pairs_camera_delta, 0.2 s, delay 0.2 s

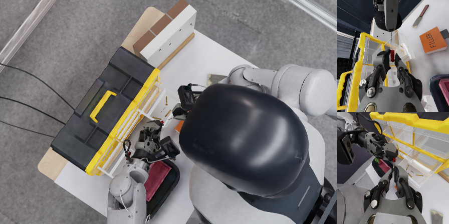R 25 14 1341, -84 40 37, -20 -86 48, 4. L -36 42 1366, 35 -80 49, 48 61 64, 9. Camera 1601, 0 -16 -99

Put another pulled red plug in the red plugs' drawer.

R: position x=-8 y=-16 z=+17 rotation rx=+8.1 ry=+2.0 rz=-11.4 grip=-4 | L: position x=-30 y=+37 z=-1 rotation rx=-12.4 ry=+5.8 rz=-8.1 grip=-9
